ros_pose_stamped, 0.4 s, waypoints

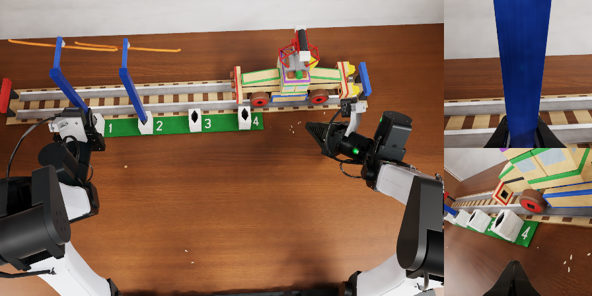R 395 -202 104, 61 73 -32, 44 -64 -63, 0. L 452 337 104, 99 -1 -15, -1 -100 0, 16. Camera 29 22 899, 37 -1 -93, -4 -100 0
right_pose: {position: {x: 0.3950, y: -0.2022, z: 0.1040}, orientation: {x: -0.809, y: -0.060, z: -0.408, w: 0.419}}
right_gripper: {position: 0.0000}
left_pose: {position: {x: 0.4523, y: 0.3370, z: 0.1043}, orientation: {x: 0.759, y: -0.005, z: 0.651, w: 0.003}}
left_gripper: {position: 0.0165}

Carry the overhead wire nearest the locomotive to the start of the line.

right_pose: {position: {x: 0.3950, y: -0.2022, z: 0.1039}, orientation: {x: -0.809, y: -0.060, z: -0.408, w: 0.418}}
left_pose: {position: {x: 0.4440, y: 0.3346, z: 0.0621}, orientation: {x: 0.779, y: 0.003, z: 0.627, w: 0.012}}
left_gripper: {position: 0.0000}
